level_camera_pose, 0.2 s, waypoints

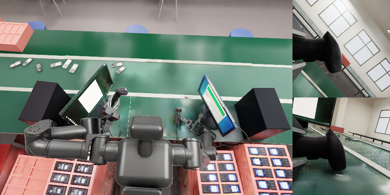R 290 1394 523, -77 17 62, 28 95 9, 44. L -208 992 502, 24 1 97, 76 62 -19, 44. Camera 1441, 0 89 46, 100 0 0
R572849381423517562528595509044 L448748375524501597576562481044

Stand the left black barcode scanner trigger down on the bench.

R572848381424518562529595509055 L448753375524501597576562481020
